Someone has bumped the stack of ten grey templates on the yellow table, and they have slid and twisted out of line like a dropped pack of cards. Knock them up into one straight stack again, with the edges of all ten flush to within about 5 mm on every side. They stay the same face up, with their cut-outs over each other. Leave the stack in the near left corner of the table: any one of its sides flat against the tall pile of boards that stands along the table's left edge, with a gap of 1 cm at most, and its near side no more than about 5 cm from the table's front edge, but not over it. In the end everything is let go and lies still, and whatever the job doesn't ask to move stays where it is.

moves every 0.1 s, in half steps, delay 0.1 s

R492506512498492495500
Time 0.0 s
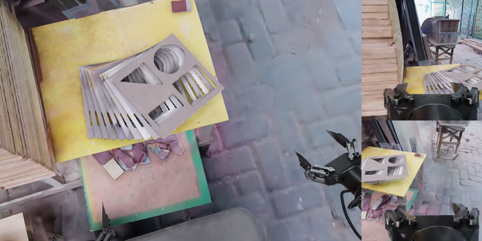C576 R572761303459560569585499552088e619705165 L445759268488526596599499512089e456703112

R484510522497486490500
R474516538496478488500
R468524544493472485500e592492620
R468524550492470480500e598478641
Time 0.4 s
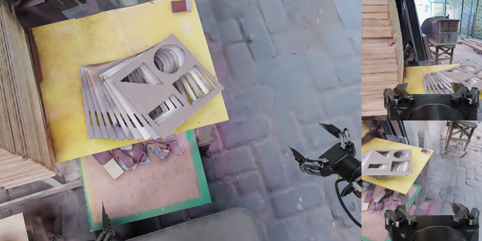C576 R567764310455566560576494564088e629705179 L445759268488526596599499512089e456703112

R471526549492470480500
R470524551491470482500
R470526551491470482500e557448661
R469526553494470481500e547422672
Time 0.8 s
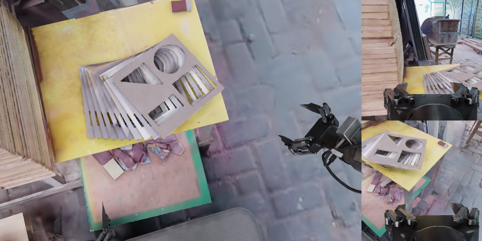C576 R560769319452576545559490580088e643698211 L445759268488526596599499512089e456703112

R474528552493470478500
R474528550492472480500
R477524555494472479500
R481526557493470477500e460578586
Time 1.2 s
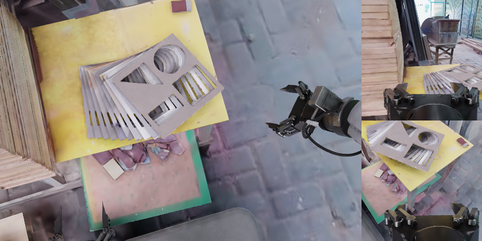C576 R554775328456584531539487591088e645688242 L445759268488526596599499512089e456703112

R463522565492466480500e442614588
R455520571492466480500e428600604
R458518572492468480500e425568609
R463518564491472482500
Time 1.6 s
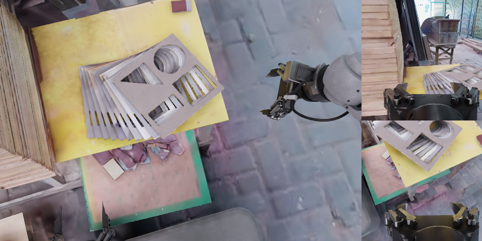C576 R547781338463592515514490599088e634702259 L445759268488526596599499512089e456703112

R469520561493472483500
R468522557493472483500
R472520552493476483500
R481512536496484488500
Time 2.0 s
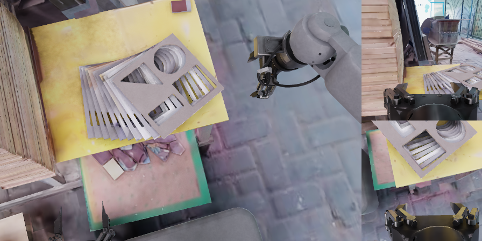C576 R540785349474596503492495600088e620707277 L445759268488526596599499512089e456703112

R488510530497488490500
R489514526495486490500e459482545
R483512524494486492500e459478545
R492508523496490492500
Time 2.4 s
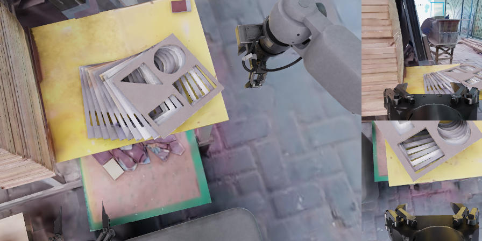C576 R537787354480598498482499598088e611706286 L445759268488526596599499512089e456703112

R495506515498494495500
R494506511499494496500
R494504511499494496500e484478522
R492504510497494497500e483472524
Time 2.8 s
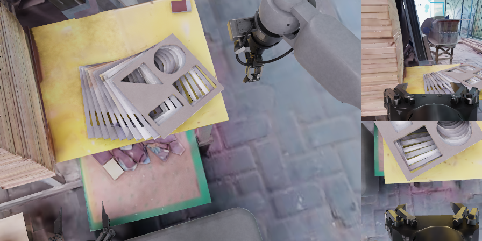C576 R536789356483598495477501597088e606703290 L445759268488526596599499512089e456703112

R495504513499494496500
R495506513499494496500
R493504508499496497500
R496500505
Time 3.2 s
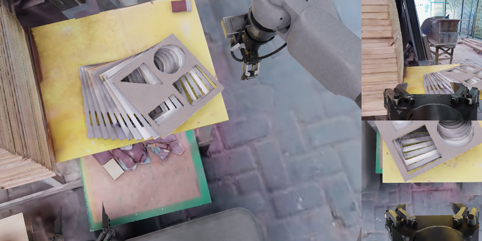C576 R535790358486599494474502596088e603701294 L445759268488526596599499512089e456703112

Re497486508
Re500486506
R503500503
R503500503
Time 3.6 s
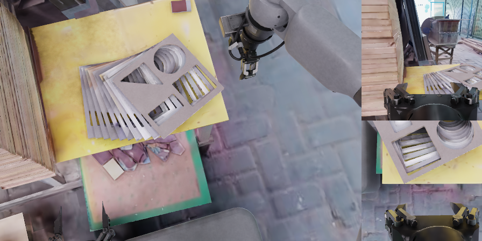C576 R534790358486599494473502596088e602699295 L445759268488526596599499512089e456703112

hold
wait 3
R495518502
R490536503
R484558499
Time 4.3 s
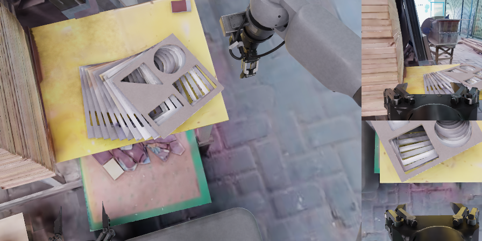C576 R534793359486599494474502596088e600700295 L445759268488526596599499512089e456703112

R481570500
R488548498e476508509
R483534494e478502509
R473530499
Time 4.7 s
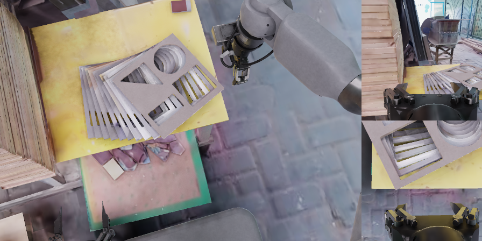C576 R531803359486599494474502596088e595704296 L445759268488526596599499512089e456703112

R455522491
R453512484
R454504486
R452502486
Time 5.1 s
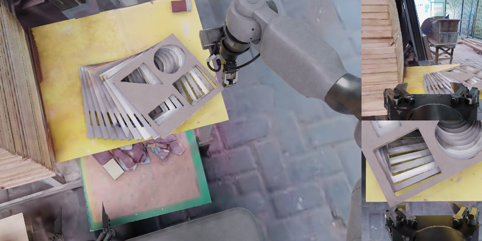C576 R522806358486599494474502597088e590705297 L445759268488526596599499512089e456703112

R448500484
R448500484
R448500486
R448500486
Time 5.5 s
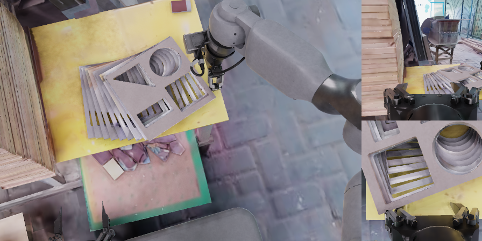C576 R513806355486599494474502597088e585706298 L445759268488526596599499512089e456703112

R448500486
R449498487e469496511
R448498486499498502500e467494510
R449498489
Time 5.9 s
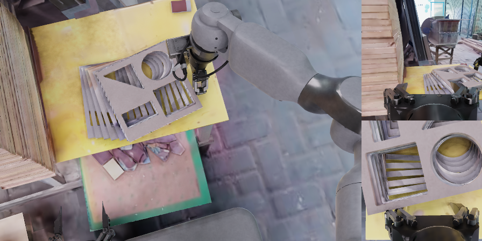C576 R503806352486599494473502596088e579707300 L445759268488526596599499512089e456703112

R449500487
R448500486
R446498486
R448498486
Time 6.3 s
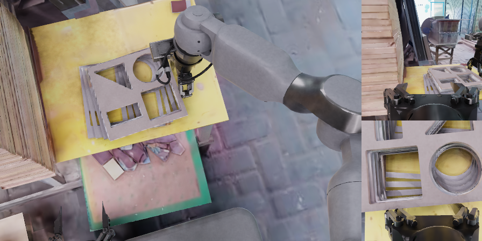C576 R493806350486599493473503596088e572707300 L445759268488526596599499512089e456703112

R448498486
R446498484
R446498484
R448498484
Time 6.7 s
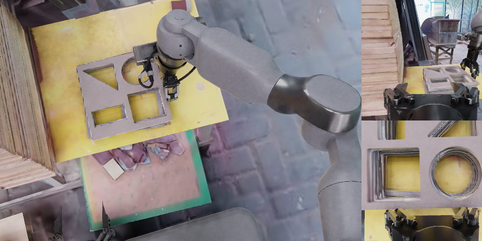C576 R485806348486599494474502597088e566708301 L445759268488526596599499512089e456703112

R462498487499498504500
R468498489
R470498490
R467498486
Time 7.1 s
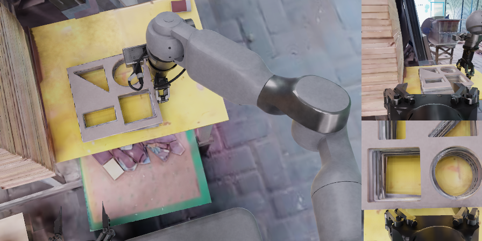C576 R480806347486599494474502596088e562708301 L445759268488526596599499512089e456703112

R472496488
R478496490
R478498490
R474496489
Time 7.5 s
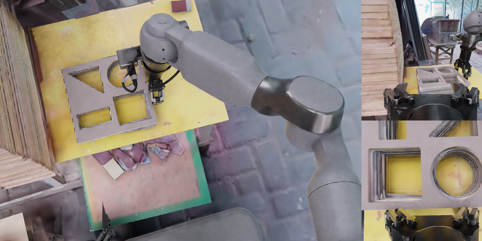C576 R477806346486599494474502596088e559708300 L445759268488526596599499512089e456703112

R474496489
R476496490
R482498492e490490505
R486498493e494490504
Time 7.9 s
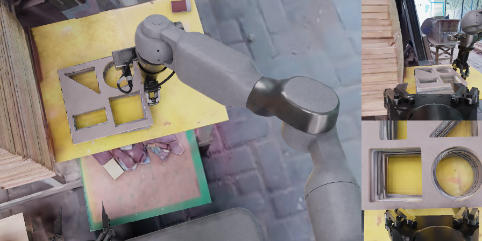C576 R474806345485599493474503596088e557708300 L445759268488526596599499512089e456703112

R489496496
R491496495
R491498495
R491498495
R491498495
R491498495
R491498495
R491498495
R493498496
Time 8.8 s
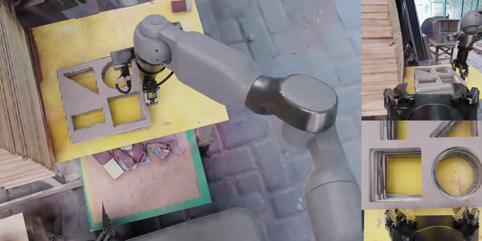C576 R474806345485599493473502596088e557707301 L445759268488526596599499512089e456703112

R495498496
hold
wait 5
R491500497
R480500495
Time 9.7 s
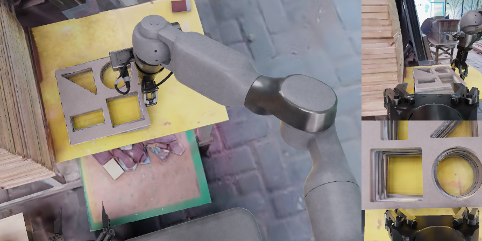C576 R473806345485599493473502596088e556707301 L445759268488526596599499512089e456703112

R471500492
R470500494
R470500496499500502500
R471498499
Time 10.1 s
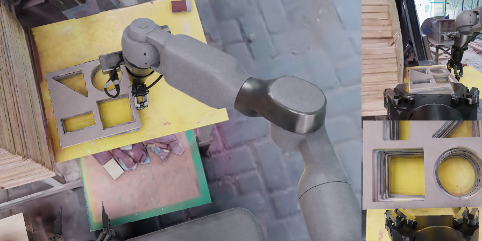C576 R465805342484598492472503596088e551707300 L445759268488526596599499512089e456703112

R475500498501496503500
R478502497499494504500
R484504497499494502500
R488504498500496500500
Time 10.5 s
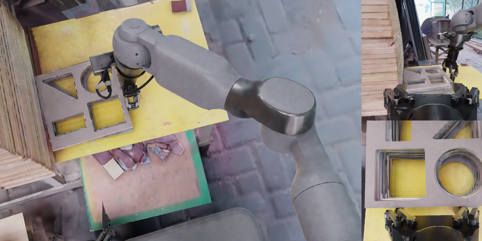C576 R461805342482598492469503595088e547707300 L445759268488526596599499512089e456703112

R487502494499504502500
R486502491501510503500
R487504487501512503500
R492502487499512502500
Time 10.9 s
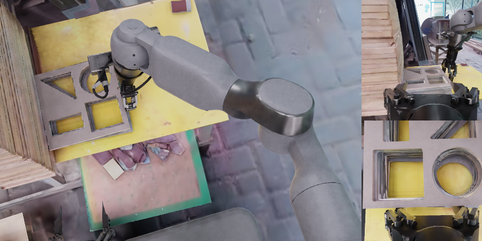C576 R460805342482598494475502597088e547707299 L445759268488526596599499512089e456703112

R489502490497498501500
R486504491497484503500
R487504495499480502500
R490502499499482502500
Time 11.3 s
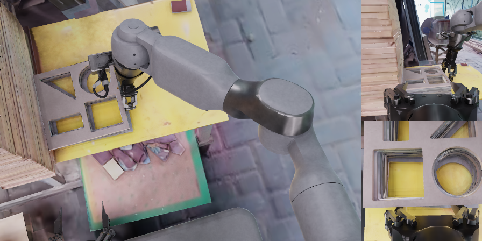C576 R460805342482598492470503595088e546707299 L445759268488526596599499512089e456703112

R487502495499494502500
R484502492501504503500
R484502490
R486502491e497494501
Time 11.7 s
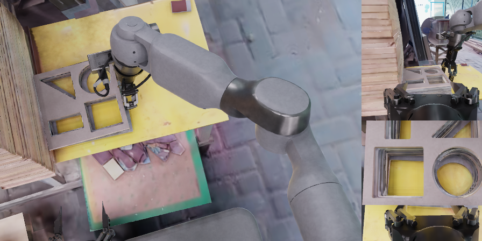C576 R460805342482598492470503595088e545706299 L445759268488526596599499512089e456703112

R486502491e495494502
R488502492
R488502492
R486502491
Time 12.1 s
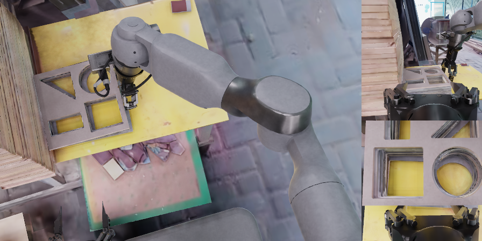C576 R460805342482598492470503595088e546706300 L445759268488526596599499512089e456703112

R486502491
R488502492
R488502492
R486502491
R486502491
R488502492
R488502492
R499500496
R513498500
R518500502
R525502507500502500500
R525508508
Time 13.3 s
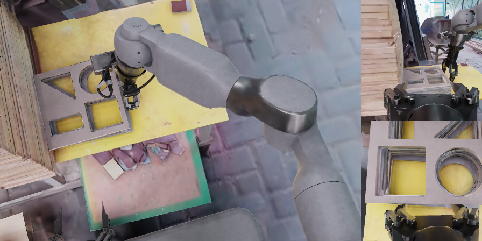C576 R460804341480598491468502595088e549706300 L445759268488526596599499512089e456703112

R524512510
R514512509
R509508510
R504508508
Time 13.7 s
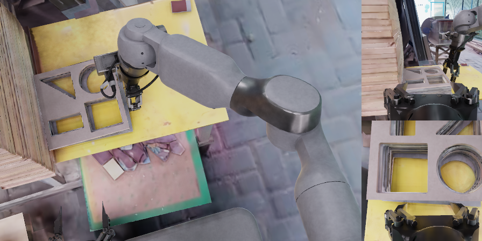C576 R461805341480597491469502595088e549706300 L445759268488526596599499512089e456703112

R500508506
R499508504
R497508503
R499508504
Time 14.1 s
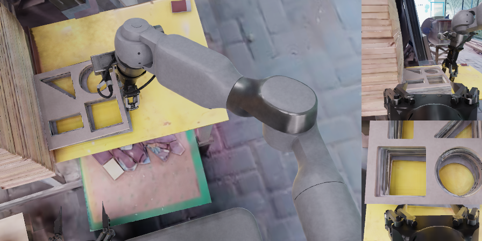C576 R460805341480598491470503595088e548706300 L445759268488526596599499512089e456703112

R497506503501498498500
R494506500
R490506499503496499500
R486506497
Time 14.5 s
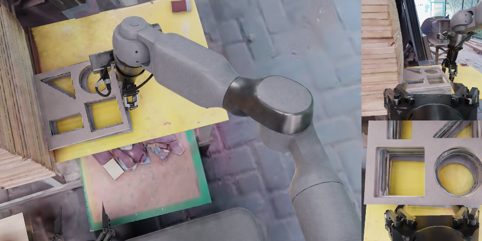C576 R460805342482598491469503595088e546706300 L445759268488526596599499512089e456703112

R486506497
R484506497501502503500
R484506497
R485506495
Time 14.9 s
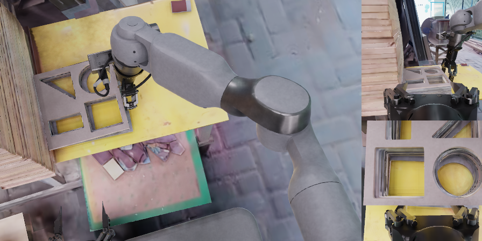C576 R460805342482598491471504595087e545705300 L445759268488526596599499512089e456703112

R487506495
R487506495e494496500
R487506495
R487506495
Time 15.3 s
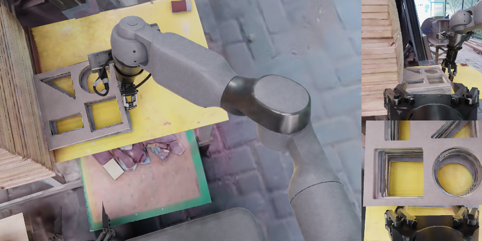C576 R460805342482598491471504596087e545705300 L445759268488526596599499512089e456703112

R487506495
R487506495
R487506495
R487506495
R487506495
R487506495
R487506495
R499500502502496501500
R511498506503496499500
R513498506
